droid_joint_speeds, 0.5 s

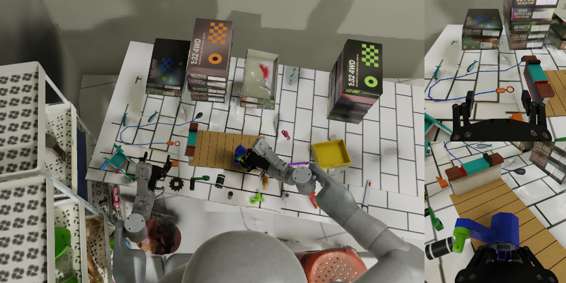R joints 42 49 -71 -92 52 13 12, 495 -60 73, 51 71 -49, 82 -58 0, 18. L joints 22 8 -2 -121 -6 25 -8, 459 229 125, 96 -13 -27, -13 -99 0, 69. Camera 68 54 1236, 38 -1 -93, 2 -100 2

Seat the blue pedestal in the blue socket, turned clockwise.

[-0.34, -0.12, 0.20, -0.35, 0.16, 0.19, -0.99, 0.94, 0.00, 0.00, 0.00, 0.00, 0.00, 0.00, 0.00, 0.00]
